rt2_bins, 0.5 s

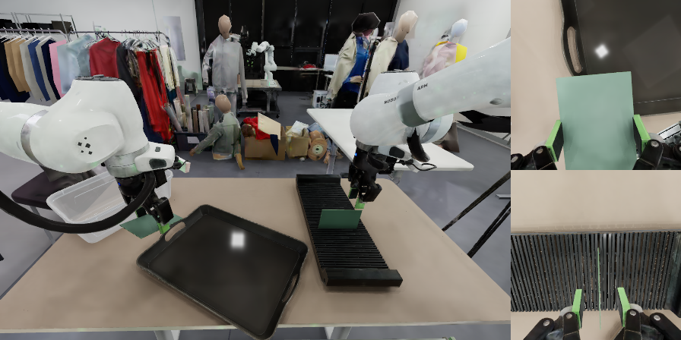R 503 -317 136, 1 1 -100, -100 -1 -1, 40. L 410 230 129, 6 -4 -100, -52 -85 1, 80. Camera -23 -10 533, 87 -2 -49, -1 -100 2

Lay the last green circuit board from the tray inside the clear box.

0 128 128 152 128 128 128 134 156 161 135 127 127 126 132
